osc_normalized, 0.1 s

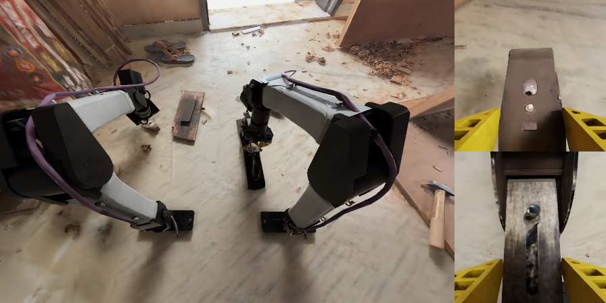R 281 -104 99, -23 -1 -97, 14 -99 -2, 56. L 435 386 101, 40 49 -77, 76 -65 -1, 59. Camera 53 1 570, 39 1 -92, 1 -100 0

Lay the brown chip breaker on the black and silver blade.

[0.001, -0.001, 0.002, 0.000, 0.000, 0.000, -0.48, -0.042, -0.142, 0.010, -0.024, 0.053, -0.072, 0.61]
